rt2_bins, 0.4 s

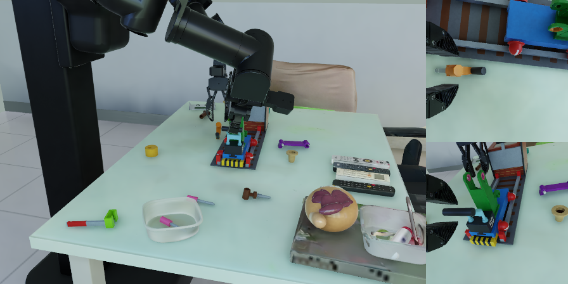R 393 -30 168, -30 66 -69, 4 -71 -70, 26. L 261 284 74, 3 -20 -98, -99 -16 0, 42. Camera 648 -1114 556, -26 89 -37, 96 28 0

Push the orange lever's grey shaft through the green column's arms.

0 128 128 128 128 128 128 190 128 126 119 128 128 128 154
